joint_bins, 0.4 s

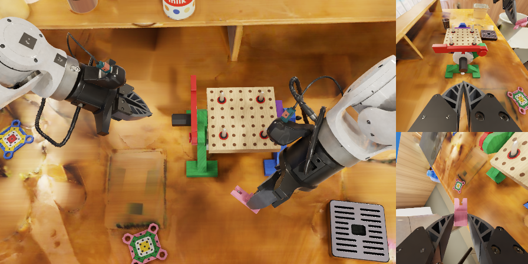R joints 57 -54 -76 -126 126 31 32, 234 -68 198, -26 59 -76, 61 -52 -61, 25. L joints -12 -32 29 -91 -57 6 -56, 424 130 158, -2 -69 -72, -100 1 1, 6. Camera 94 39 784, 42 -1 -91, -4 -100 0

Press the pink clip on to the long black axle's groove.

126 151 105 139 121 130 149 0 128 128 128 128 128 128 128 15
